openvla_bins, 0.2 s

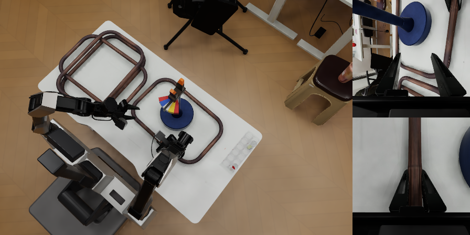R -87 122 1457, -53 -24 82, 67 -70 23, 19. L -197 -21 1327, 81 9 59, -45 74 51, 52. Camera 1435, 0 -31 -95

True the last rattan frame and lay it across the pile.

127 128 126 132 131 127 0 128 128 128 128 128 128 141
